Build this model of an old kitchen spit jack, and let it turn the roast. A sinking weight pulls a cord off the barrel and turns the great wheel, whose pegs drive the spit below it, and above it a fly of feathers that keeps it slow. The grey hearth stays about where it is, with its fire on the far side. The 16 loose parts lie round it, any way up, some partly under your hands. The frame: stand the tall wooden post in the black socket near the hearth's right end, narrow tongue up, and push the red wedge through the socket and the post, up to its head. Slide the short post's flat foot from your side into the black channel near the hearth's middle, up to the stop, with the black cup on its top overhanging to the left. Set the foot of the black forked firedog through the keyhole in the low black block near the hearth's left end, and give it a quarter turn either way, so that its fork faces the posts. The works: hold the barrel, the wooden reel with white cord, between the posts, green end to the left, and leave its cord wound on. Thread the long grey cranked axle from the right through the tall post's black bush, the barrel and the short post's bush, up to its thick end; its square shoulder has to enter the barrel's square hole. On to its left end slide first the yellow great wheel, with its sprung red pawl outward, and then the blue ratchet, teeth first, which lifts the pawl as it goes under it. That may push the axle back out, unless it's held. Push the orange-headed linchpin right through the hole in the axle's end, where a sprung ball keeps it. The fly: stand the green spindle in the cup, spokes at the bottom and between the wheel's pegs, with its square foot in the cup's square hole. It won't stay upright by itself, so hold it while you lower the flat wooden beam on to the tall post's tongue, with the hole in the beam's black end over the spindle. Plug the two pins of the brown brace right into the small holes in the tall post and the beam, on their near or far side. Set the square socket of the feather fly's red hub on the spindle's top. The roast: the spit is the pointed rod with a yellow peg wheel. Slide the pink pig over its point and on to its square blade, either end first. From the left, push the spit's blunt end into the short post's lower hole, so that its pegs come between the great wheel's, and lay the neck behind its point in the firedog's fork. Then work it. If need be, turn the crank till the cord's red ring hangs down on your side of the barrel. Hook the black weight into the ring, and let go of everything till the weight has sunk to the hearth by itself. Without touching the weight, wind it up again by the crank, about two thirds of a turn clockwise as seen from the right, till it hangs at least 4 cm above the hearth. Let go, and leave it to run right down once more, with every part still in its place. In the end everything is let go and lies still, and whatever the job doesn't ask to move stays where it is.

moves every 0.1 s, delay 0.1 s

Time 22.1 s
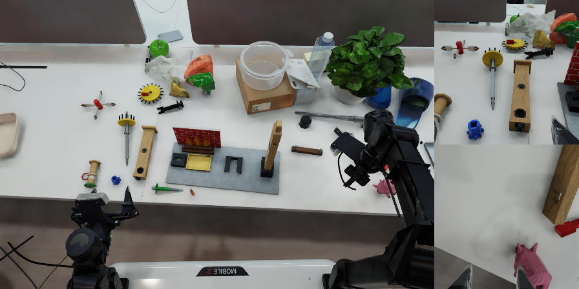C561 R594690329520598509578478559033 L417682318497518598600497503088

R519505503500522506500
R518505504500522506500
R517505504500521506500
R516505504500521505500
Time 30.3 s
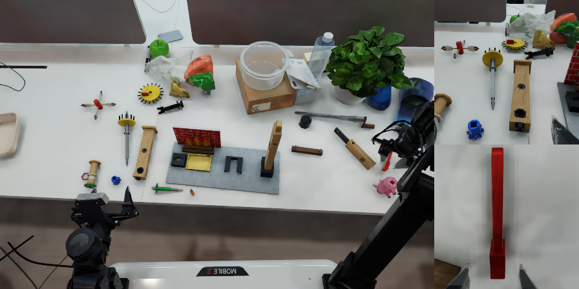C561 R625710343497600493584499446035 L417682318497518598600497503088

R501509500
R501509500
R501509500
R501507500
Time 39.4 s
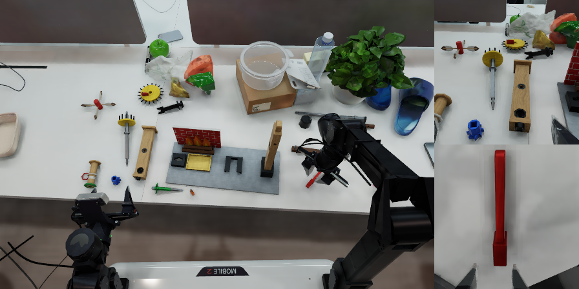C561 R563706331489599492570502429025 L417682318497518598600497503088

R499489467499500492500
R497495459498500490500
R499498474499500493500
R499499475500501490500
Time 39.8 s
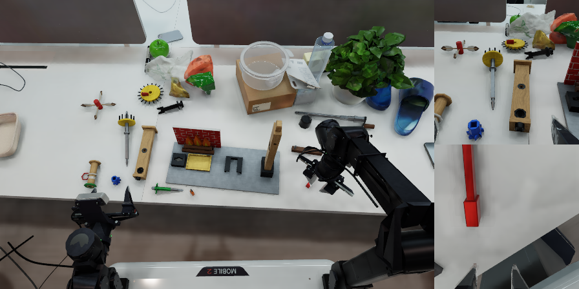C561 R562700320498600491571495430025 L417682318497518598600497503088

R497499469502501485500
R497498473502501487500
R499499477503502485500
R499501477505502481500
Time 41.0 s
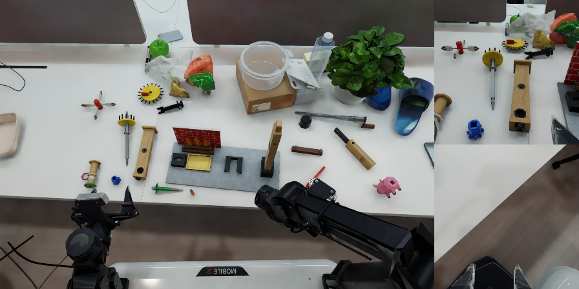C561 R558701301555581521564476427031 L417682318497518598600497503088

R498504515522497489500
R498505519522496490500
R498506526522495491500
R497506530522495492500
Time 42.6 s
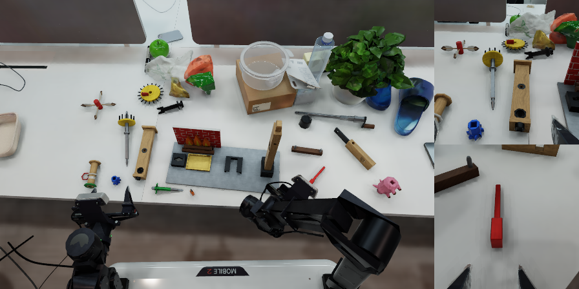C561 R555708322563548561569502428034 L417682318497518598600497503088

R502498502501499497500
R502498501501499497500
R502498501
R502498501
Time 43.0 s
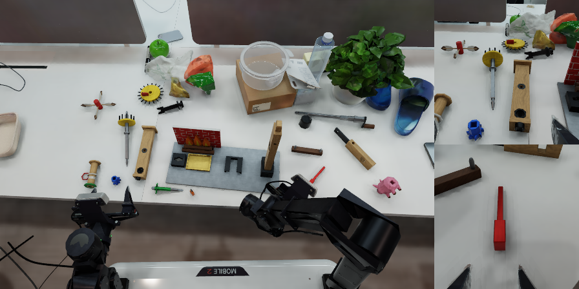C561 R555708322563547562570501428034 L417682318497518598600497503088

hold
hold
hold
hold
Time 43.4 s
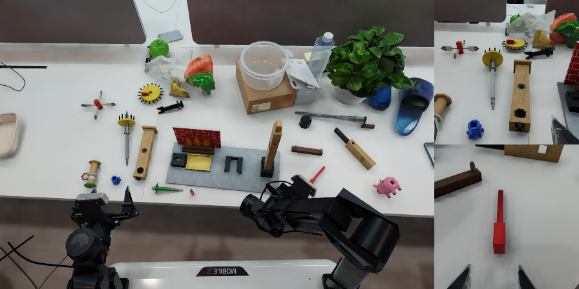C561 R555708323564545563570501429034 L417682318497518598600497503088

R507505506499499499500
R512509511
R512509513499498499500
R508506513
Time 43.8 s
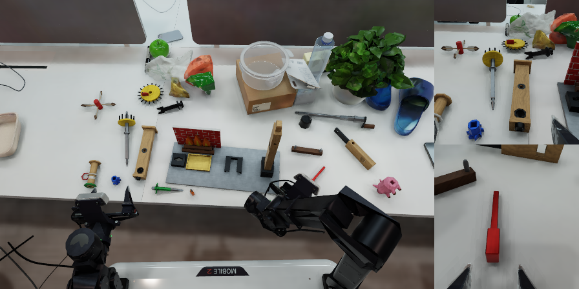C561 R559710325564545562570498429034 L417682318497518598600497503088

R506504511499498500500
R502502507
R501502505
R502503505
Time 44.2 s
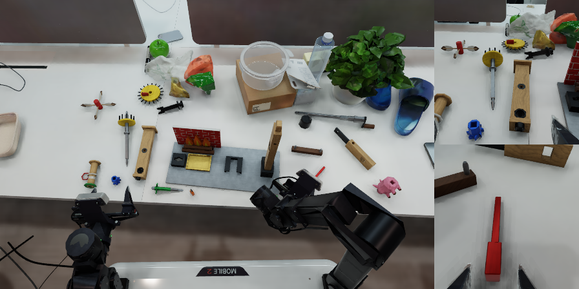C561 R561712328564545563571496430034 L417682318497518598600497503088

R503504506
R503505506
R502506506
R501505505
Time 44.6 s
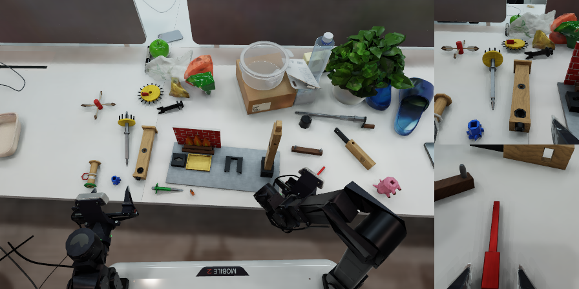C561 R563713329564544563571496430034 L417682318497518598600497503088

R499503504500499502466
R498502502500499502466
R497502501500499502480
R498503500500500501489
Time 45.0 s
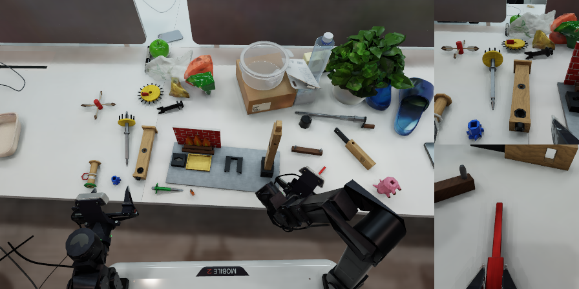C561 R564713330564544563571497430012 L417682318497518598600497503088

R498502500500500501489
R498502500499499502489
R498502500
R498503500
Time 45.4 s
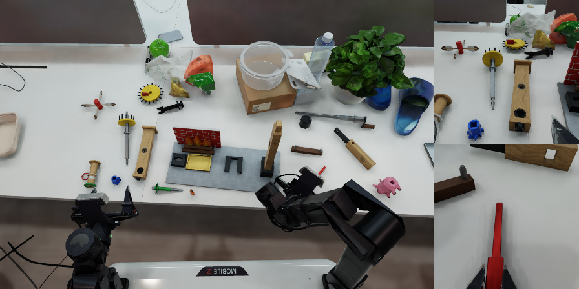C561 R564713330564544563571497430012 L417682318497518598600497503088

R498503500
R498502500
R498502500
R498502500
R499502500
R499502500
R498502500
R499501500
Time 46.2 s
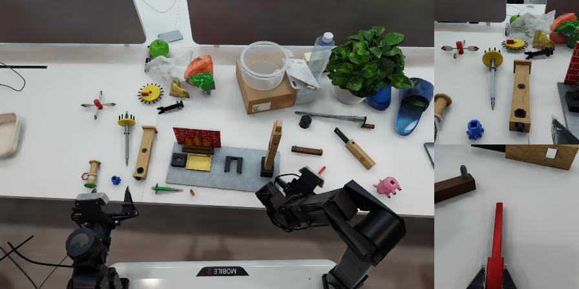C561 R564713330563544563572497430012 L417682318497518598600497503088

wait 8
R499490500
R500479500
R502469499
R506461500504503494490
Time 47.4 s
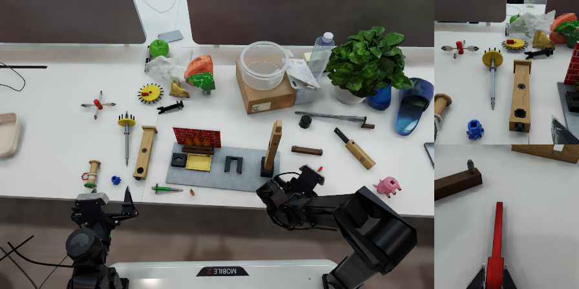C561 R562711330559551563574498432012 L417682318497518598600497503088

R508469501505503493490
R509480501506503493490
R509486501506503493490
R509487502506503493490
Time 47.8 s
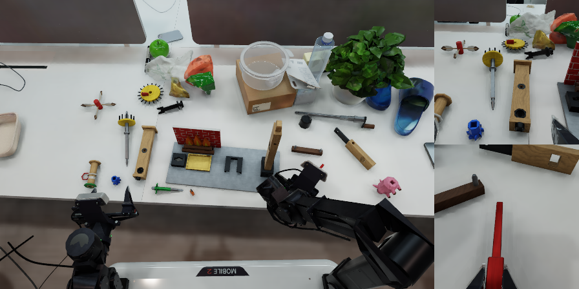C561 R561706330558552562574498433012 L417682318497518598600497503088

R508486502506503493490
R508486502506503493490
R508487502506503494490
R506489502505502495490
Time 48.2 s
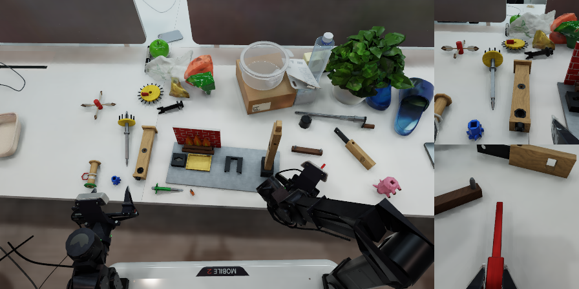C561 R562705330560550562573497432012 L417682318497518598600497503088

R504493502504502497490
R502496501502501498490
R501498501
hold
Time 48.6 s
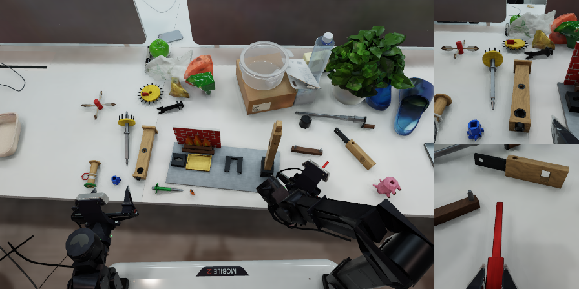C561 R563703330563546563572497431012 L417682318497518598600497503088

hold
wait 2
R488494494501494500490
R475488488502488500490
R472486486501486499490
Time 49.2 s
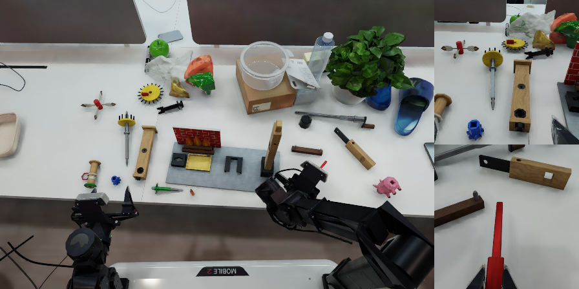C561 R560701329559545567575498434012 L417682318497518598600497503088

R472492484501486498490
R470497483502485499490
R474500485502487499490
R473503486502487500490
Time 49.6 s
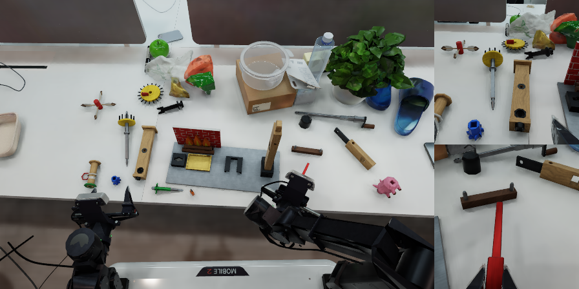C561 R549698324546543578587498450012 L417682318497518598600497503088

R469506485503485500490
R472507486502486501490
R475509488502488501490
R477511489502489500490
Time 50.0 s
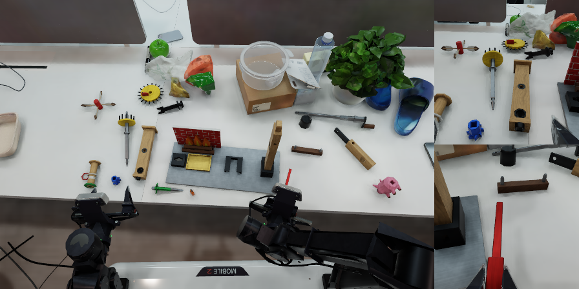C561 R538700318530540586594500467012 L417682318497518598600497503088

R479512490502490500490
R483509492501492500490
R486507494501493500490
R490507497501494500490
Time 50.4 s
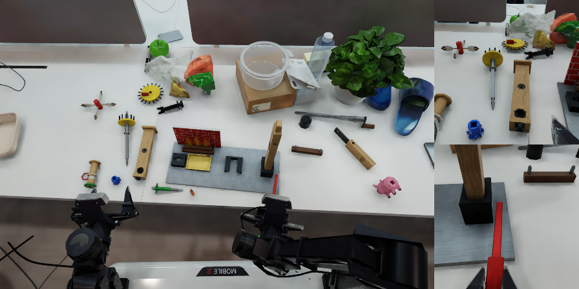C561 R531704315520539590598501478012 L417682318497518598600497503088

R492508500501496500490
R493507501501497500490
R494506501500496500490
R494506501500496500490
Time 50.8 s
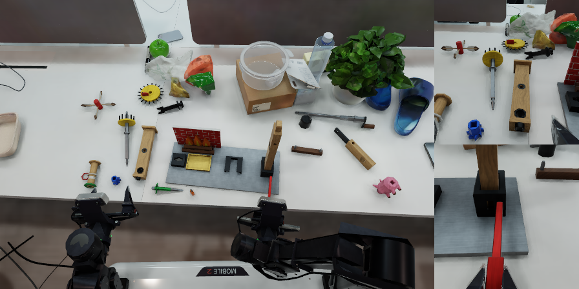C561 R528707315515537592599501483012 L417682318497518598600497503088

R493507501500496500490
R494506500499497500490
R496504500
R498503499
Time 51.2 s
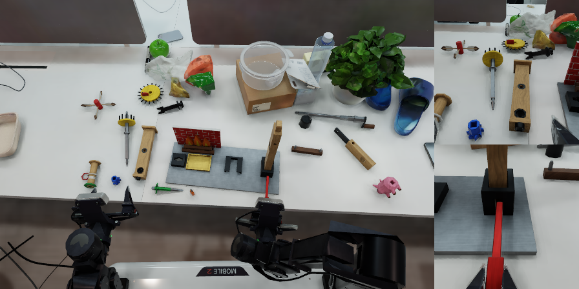C561 R526708315513536592599501486012 L417682318497518598600497503088

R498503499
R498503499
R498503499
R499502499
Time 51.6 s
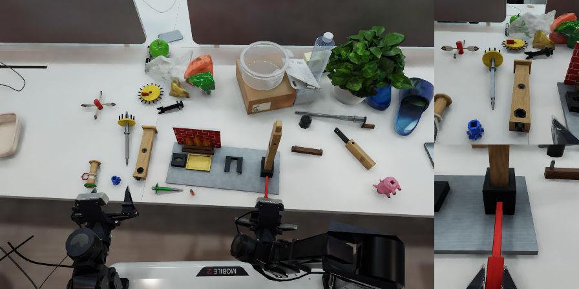C561 R526708315512537592599501487012 L417682318497518598600497503088

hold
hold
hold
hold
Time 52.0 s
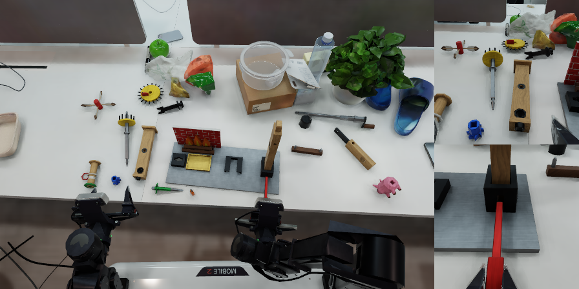C561 R526709315512537592599501487012 L417682318497518598600497503088

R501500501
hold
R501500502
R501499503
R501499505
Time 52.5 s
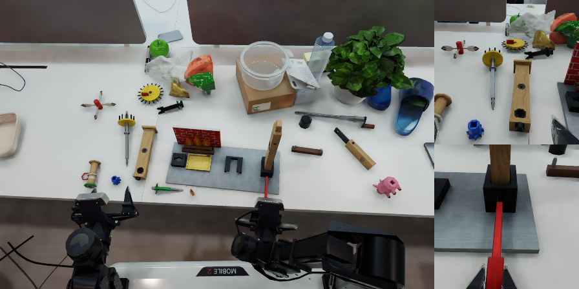C561 R526709316511538592599501487012 L417682318497518598600497503088

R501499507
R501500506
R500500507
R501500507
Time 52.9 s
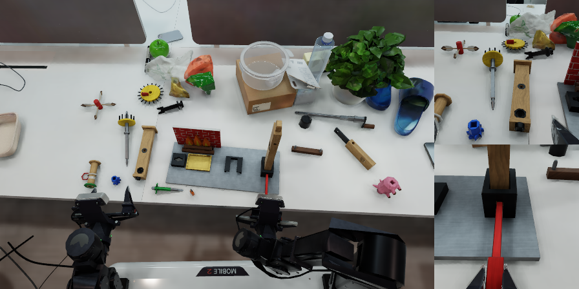C561 R526708318511537592599501487012 L417682318497518598600497503088

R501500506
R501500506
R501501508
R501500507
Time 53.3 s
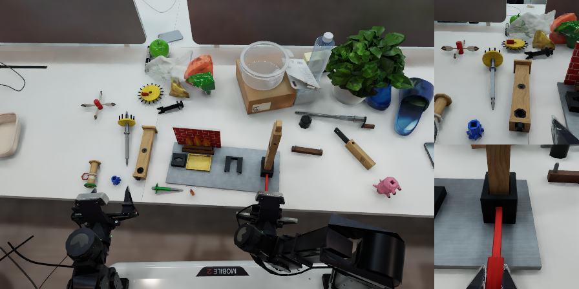C561 R527708320511538592599501487012 L417682318497518598600497503088

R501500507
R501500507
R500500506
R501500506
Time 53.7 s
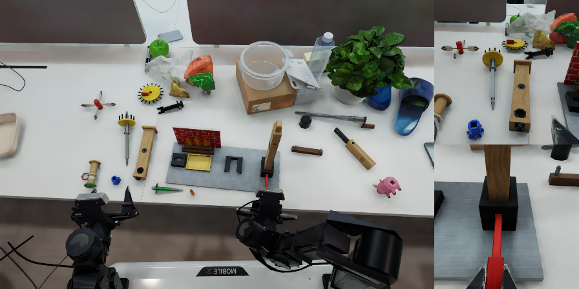C561 R527708323511538592599501487012 L417682318497518598600497503088

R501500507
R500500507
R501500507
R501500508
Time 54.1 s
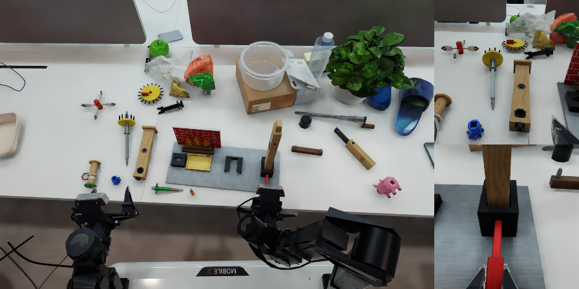C561 R527709325511538592599501487012 L417682318497518598600497503088

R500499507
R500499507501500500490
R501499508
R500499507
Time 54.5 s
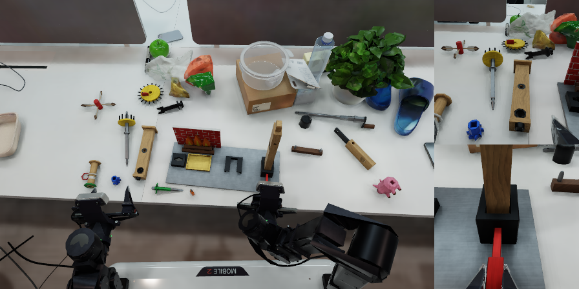C561 R528709327511538592599501488012 L417682318497518598600497503088

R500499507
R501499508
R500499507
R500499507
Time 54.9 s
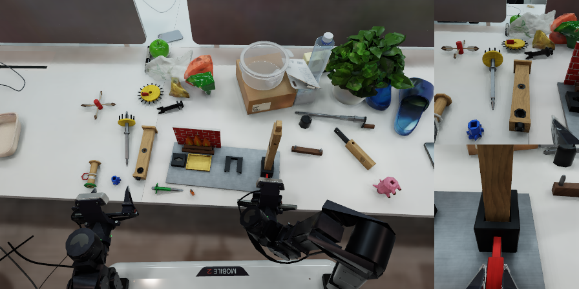C561 R528709330511537592599501487012 L417682318497518598600497503088

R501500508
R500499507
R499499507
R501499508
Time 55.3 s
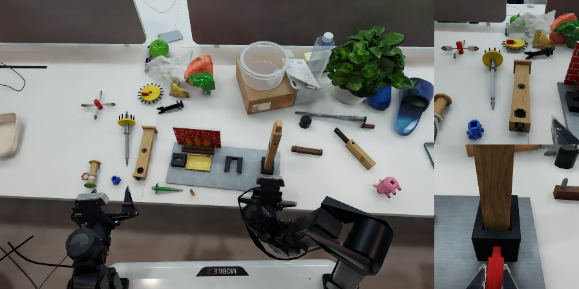C561 R528709332511538592599500487012 L417682318497518598600497503088

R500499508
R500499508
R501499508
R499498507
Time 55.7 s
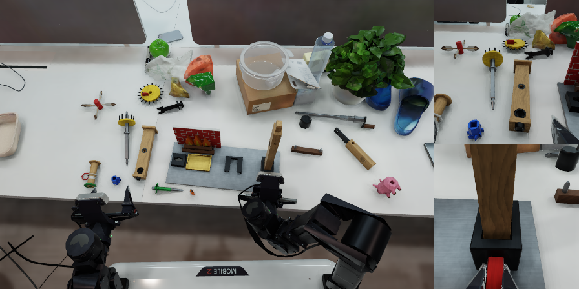C561 R528709334512537592599500488012 L417682318497518598600497503088

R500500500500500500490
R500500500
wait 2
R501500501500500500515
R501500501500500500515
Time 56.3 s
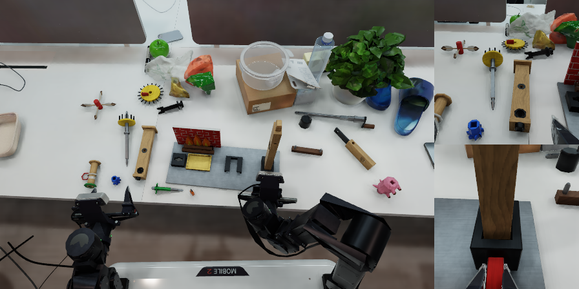C561 R529709334512537592599499488013 L417682318497518598600497503088

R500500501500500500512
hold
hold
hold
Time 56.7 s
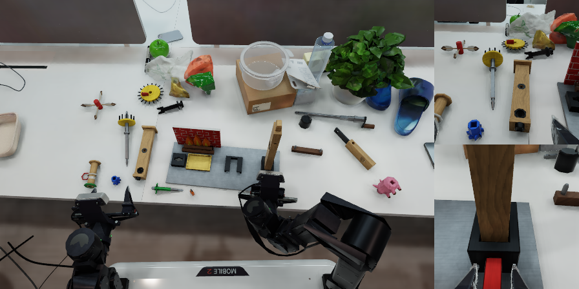C561 R529709334512537592599499487025 L417682318497518598600497503088

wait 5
R499497492 L504508512495501500495
R498495485 L507517524489503501495
R499493483 L508512529491503501500
R501493483 L508502533494503501487
R501493481 L509502535494503501488
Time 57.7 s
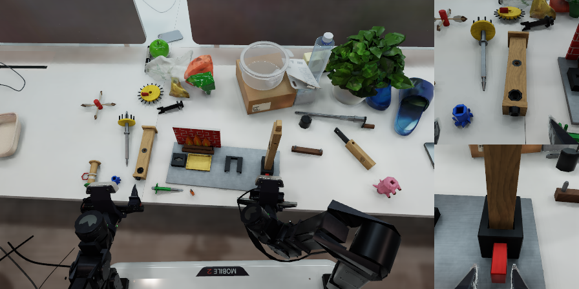C561 R527707330510538592599499489025 L420692325501537593600497500081

R501494482 L508506533493503502493
R503497489 L509508533492503502487
R504499496 L509510533491503502488
R503499499 L508510530492503502493
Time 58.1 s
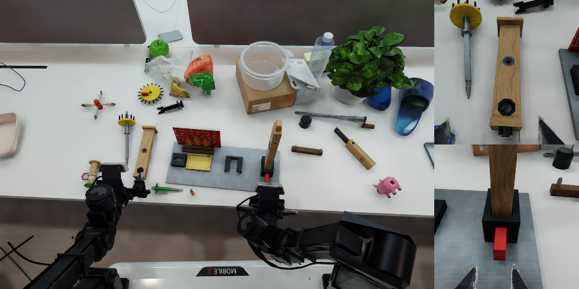C561 R527705325511538592599499489025 L423698336504551586600498496064

R502498499 L505505520496502501500
R502498499 L504505516496502501500
R502498500 L505505516495502501500
L505505515495502501500
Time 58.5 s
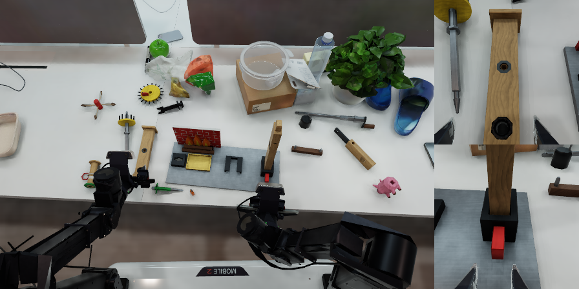C561 R527705324511538592599499488025 L424702344505558581600499495060

L505505512496502501500
L504504510497502501500
L504502509498502501500
L503501509498502500500
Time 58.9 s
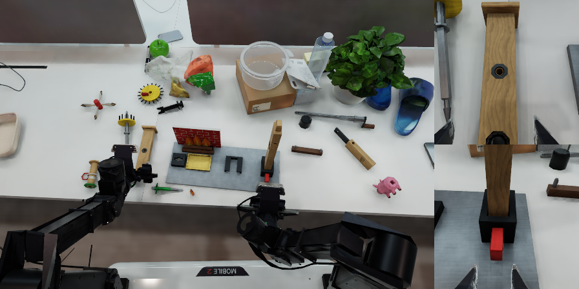C561 R528705324512537592599499488025 L426704347506564577600499493060

L503501508498502500500
L503501508498502500500
L503500507
L502499505
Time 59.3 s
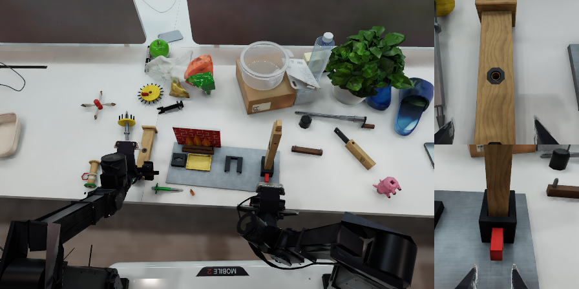C561 R528705324512537592599499488025 L426706350507566574600499492060

L501497503
L501496503
L501496503
L501496503
L501497502
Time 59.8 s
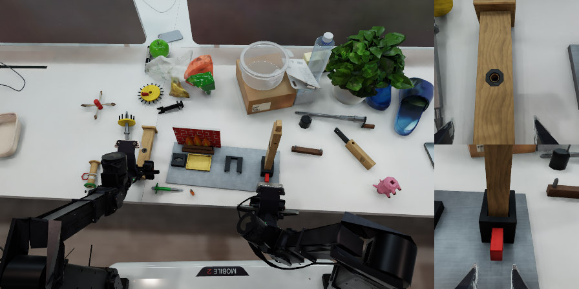C561 R528705324512537592599499488025 L426706350507567574600499491060

L501498502
L501498502
L500498501
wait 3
L501507508
L502512514
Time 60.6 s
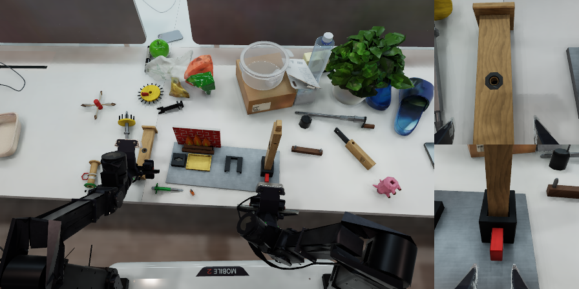C561 R528705324512537592599499488025 L427706351507566575600499491060

L502514516500500501500
L501510514
L500508511
L500505506
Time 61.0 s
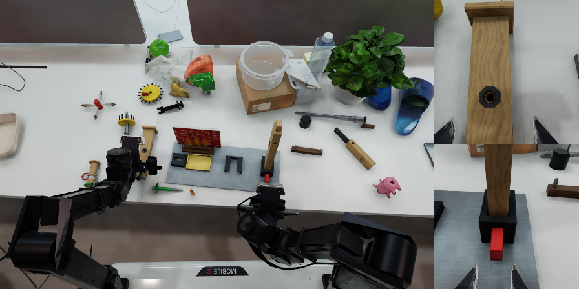C561 R528705324512537592599499488025 L428710356508566574600499490060

L500505505
L500505506
L499506506
L499506506
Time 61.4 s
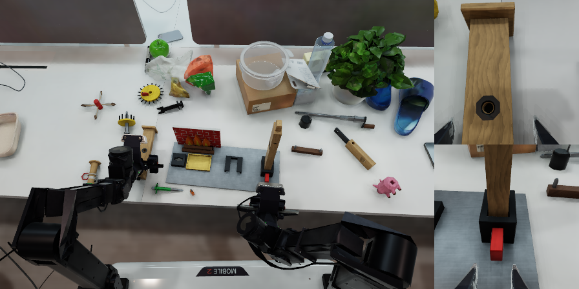C561 R528705324512537592599499488025 L428712358508566575600499490060

L500506506
L500505505
L499503502499499500460
L499501501499499500460
